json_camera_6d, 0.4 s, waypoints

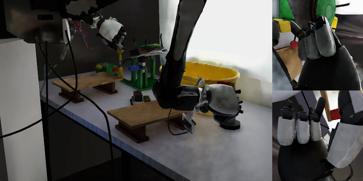R 244 58 1016, 15 -1 99, -99 -1 15, 32, tips 33 103 75, 35 46 80, 22 77 10, 38 76 -3, 52 74 -17. L -78 -196 1556, 14 89 43, 73 20 -66, 17, tips 33 -90 72, 34 -46 74, 21 -71 12, 36 -70 -1, 51 -70 -13. Camera 438, 0 -95 -30
{"right": {"position": [0.244, 0.058, 1.016], "rotation": [-0.010, 1.000, 0.010, -0.988, -0.012, 0.155], "gripper": 0.032, "thumb": [0.033, 0.103, 0.075], "index": [0.035, 0.046, 0.080], "middle": [0.022, 0.077, 0.010], "ring": [0.038, 0.076, -0.003], "little": [0.052, 0.074, -0.017]}, "left": {"position": [-0.078, -0.196, 1.556], "rotation": [0.673, -0.404, 0.620, 0.726, 0.203, -0.657], "gripper": 0.017, "thumb": [0.033, -0.090, 0.072], "index": [0.034, -0.046, 0.074], "middle": [0.021, -0.071, 0.012], "ring": [0.036, -0.070, -0.001], "little": [0.051, -0.070, -0.013]}}

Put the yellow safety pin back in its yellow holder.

{"right": {"position": [0.244, 0.058, 1.016], "rotation": [-0.011, 1.000, 0.010, -0.988, -0.012, 0.155], "gripper": 0.038, "thumb": [0.033, 0.103, 0.075], "index": [0.035, 0.047, 0.079], "middle": [0.022, 0.077, 0.010], "ring": [0.038, 0.076, -0.003], "little": [0.052, 0.074, -0.017]}, "left": {"position": [-0.078, -0.190, 1.558], "rotation": [0.678, -0.401, 0.616, 0.722, 0.204, -0.661], "gripper": 0.000, "thumb": [0.033, -0.090, 0.072], "index": [0.034, -0.046, 0.074], "middle": [0.021, -0.071, 0.012], "ring": [0.036, -0.070, -0.001], "little": [0.051, -0.070, -0.013]}}
